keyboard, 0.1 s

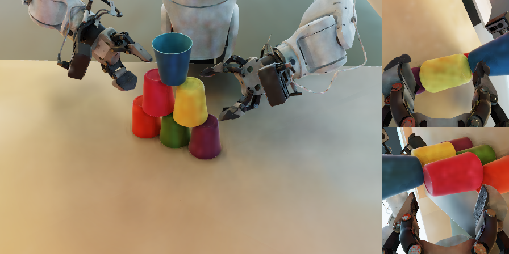R -106 435 606, 77 49 -40, -50 86 9, 86. L 45 430 525, -90 27 -33, -41 -76 50, 83. Camera 595, 0 70 71, 100 -1 0

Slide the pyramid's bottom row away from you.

R> a5 f2 w4 k3 q1 j3 L> d9 f2 w1 k2 e1 l2
